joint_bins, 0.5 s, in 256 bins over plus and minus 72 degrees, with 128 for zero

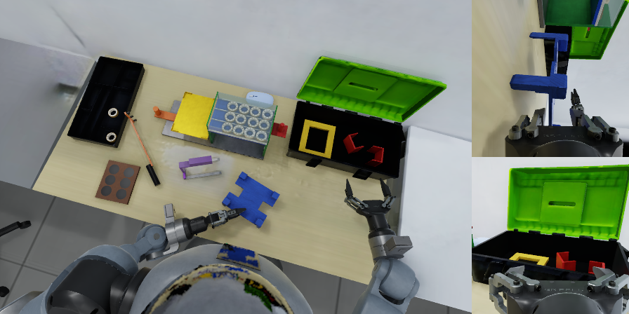R joints -93 76 59 117 18 -12 -35, 419 -331 117, 93 27 -26, 28 -96 0, 103. L joints 102 -51 -11 -111 -95 22 30, 229 14 58, 53 -84 -6, 7 -2 100, 39. Camera 124 8 948, 30 8 -95, 25 -97 0

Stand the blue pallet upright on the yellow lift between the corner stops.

128 128 128 128 128 128 128 255 127 130 130 128 126 126 128 82
